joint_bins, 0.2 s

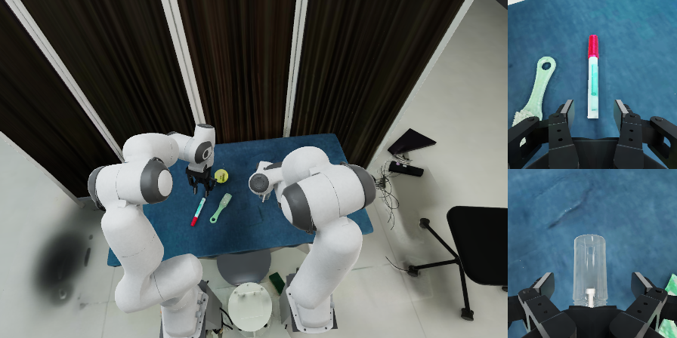R joints 40 4 -26 -149 -89 167 73, 452 -118 101, 48 -14 -86, -31 -95 -1, 85. L joints 19 24 -31 -122 18 112 130, 440 186 83, -44 19 -88, 34 94 3, 44. Camera -192 -34 1235, 54 -2 -84, -7 -100 -2

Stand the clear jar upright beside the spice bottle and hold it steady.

129 128 127 128 128 128 128 254 128 128 128 129 128 127 129 133
